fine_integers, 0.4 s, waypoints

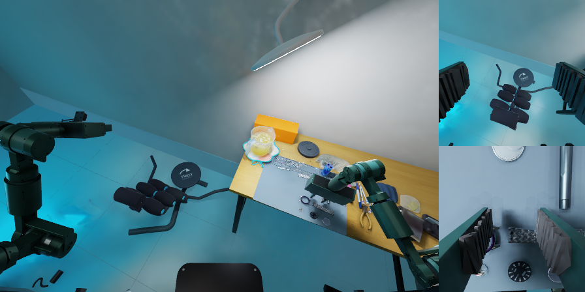R 426 -437 35, 19 -10 -98, -47 -88 0, 40. L 551 449 340, 74 -2 -67, -3 -100 0, 80. Base. Camera 59 1 830, 64 0 -77, 0 -100 0
42629,-43666,3485,29789,-7427,3250,3977,55136,44857,34024,28657,-403,12705,8000,0,0,0

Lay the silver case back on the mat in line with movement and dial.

49420,-46860,2531,29356,-8940,3308,3868,55148,44843,34023,28647,-403,12710,8000,-1,0,6
